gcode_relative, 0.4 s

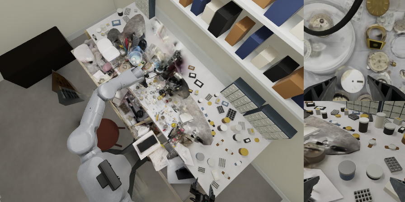R 371 -393 204, 78 32 -54, 40 -92 4, 82. L 516 438 13, 21 0 -98, -3 -100 0, 36. Camera 262 -3 1187, 17 22 -96, 79 -61 0

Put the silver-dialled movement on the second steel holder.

T2 G91 G1 X0.9 Y0.1 Z0.2 A0.0 B0.0 C0.0 S36.0
